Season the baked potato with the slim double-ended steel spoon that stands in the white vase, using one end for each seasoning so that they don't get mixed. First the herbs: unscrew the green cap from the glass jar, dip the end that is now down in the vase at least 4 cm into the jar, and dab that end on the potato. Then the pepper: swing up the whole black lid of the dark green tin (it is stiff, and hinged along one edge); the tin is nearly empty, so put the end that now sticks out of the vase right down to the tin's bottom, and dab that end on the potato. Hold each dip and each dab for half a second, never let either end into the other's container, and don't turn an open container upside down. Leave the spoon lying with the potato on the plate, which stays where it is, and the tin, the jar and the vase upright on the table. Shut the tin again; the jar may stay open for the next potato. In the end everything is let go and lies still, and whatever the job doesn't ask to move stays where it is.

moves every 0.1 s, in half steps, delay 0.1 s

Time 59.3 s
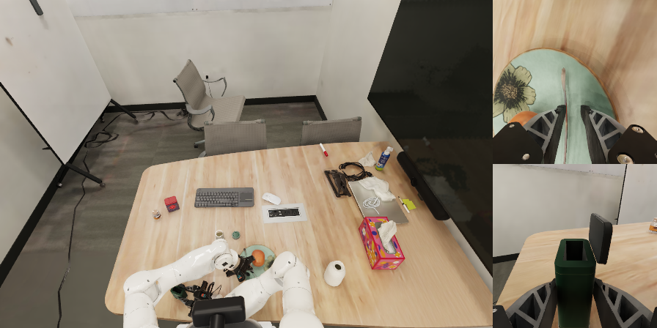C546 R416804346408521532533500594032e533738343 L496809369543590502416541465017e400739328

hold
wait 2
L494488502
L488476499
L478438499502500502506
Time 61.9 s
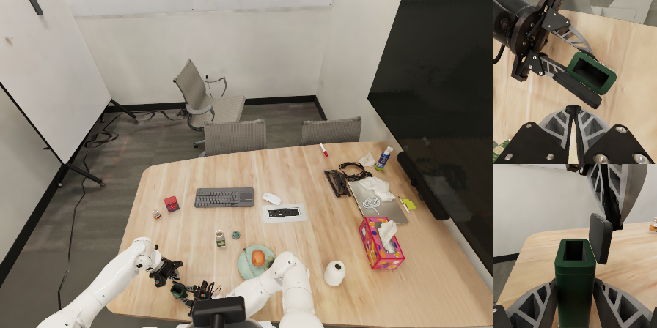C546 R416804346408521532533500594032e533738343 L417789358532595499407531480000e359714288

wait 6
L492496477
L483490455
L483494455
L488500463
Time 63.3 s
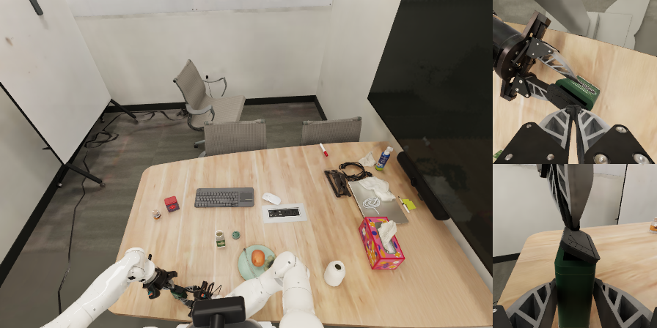C546 R416804346408521532533500595032e533738343 L412790347532595499407531480000e357709279

L498514494
L500512496
L500508498
L500508498
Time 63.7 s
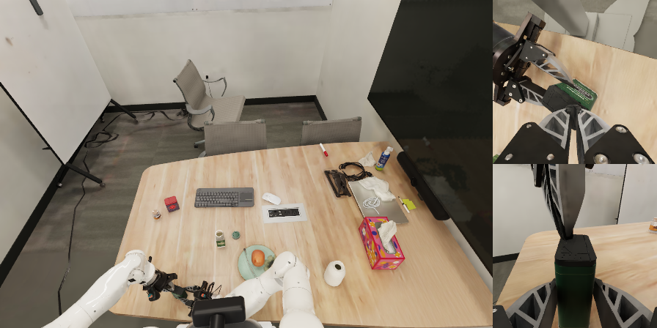C546 R416804346408521532533500594032e533738343 L412792346532595499407531481000e357709278

L500506498
L500504498
L500504498
L500504498
L500504498
L500504498
L498504498
L498504498
R498498500500500502529 L500488496
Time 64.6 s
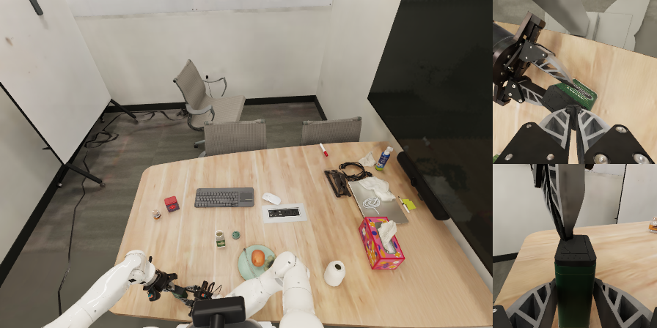C546 R417804347408521532533499594032e533738343 L412792347532595499407531481000e357709278

R498498500500500502529 L500474496
R502508500500500498520 L505444478500500500514
R504508500 L511422459500502500509
R514502495 L519422431502502500522
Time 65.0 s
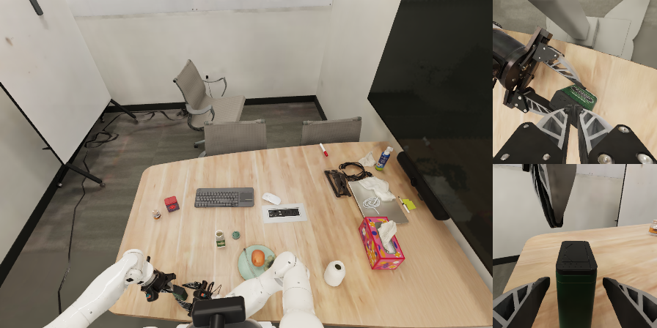C546 R416803347407520532533500594059e533738343 L413785343532595497407531479006e357706274

R525496492 L524430411502502500515
R549482487 L521452427502502500515
R567470481 L515470455502502500507
R576452477 L507486478
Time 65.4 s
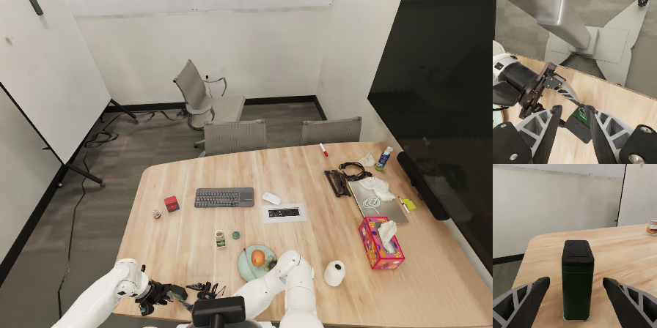C546 R423800344407520532533500595060e538735344 L416773328532595498407531480028e358698261

R574436477 L502494494
R553444484e569466495
R535462490e551480489
R514482497
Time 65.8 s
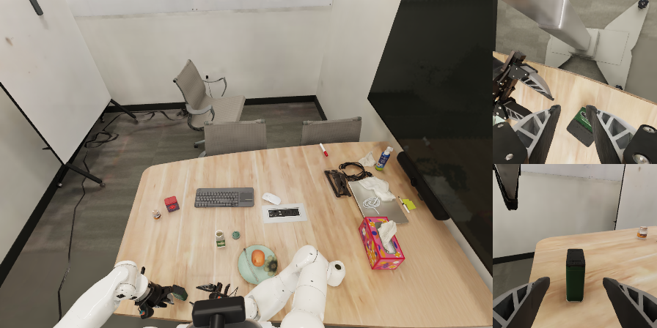C546 R435790340407521532533500595060e551728344 L416772327532595498407531480029e359697259

R504492502
R502498504
R502498504
hold
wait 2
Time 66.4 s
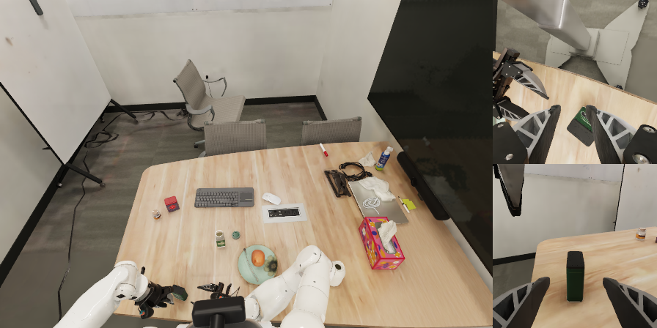C546 R436789339407520532533500595060e554727343 L417771327532595498407531481029e359697258

hold
hold
hold
hold
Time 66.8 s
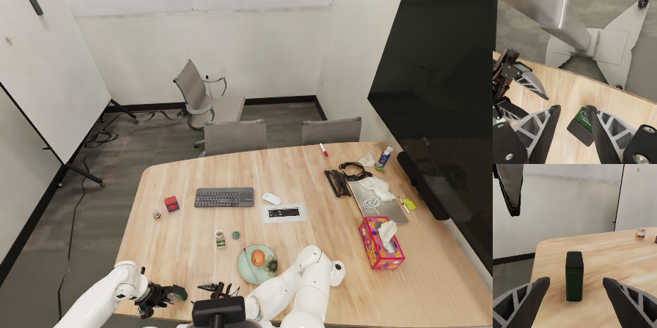C546 R436789339408520532533500594060e554727343 L417771327532595498407531481029e359697258

hold
hold
hold
hold
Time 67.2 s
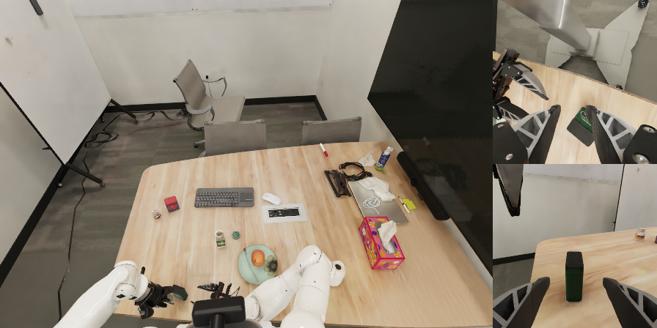C546 R436789340408520532533500594060e554727343 L417771327532595498407531481029e359697258

hold
hold
hold
hold
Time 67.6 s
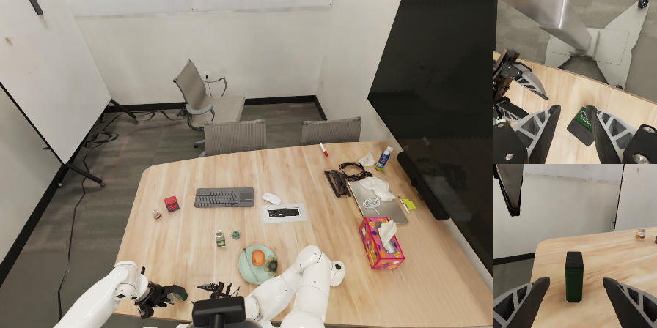C546 R436789340408520532533500594060e554727343 L417771327532595498407531481030e359697258

done
